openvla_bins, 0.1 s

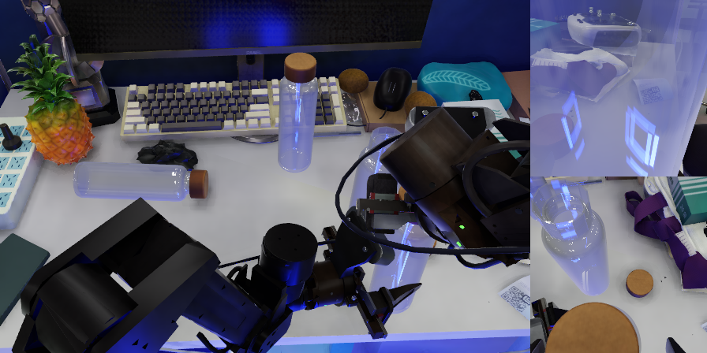R 183 31 535, 8 -2 100, 100 4 -8, 73. L 183 126 645, 95 -11 29, 29 69 -67, 63. Camera 625, 0 -69 -72

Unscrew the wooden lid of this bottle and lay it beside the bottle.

128 128 129 127 128 128 97 128 128 128 128 128 128 64
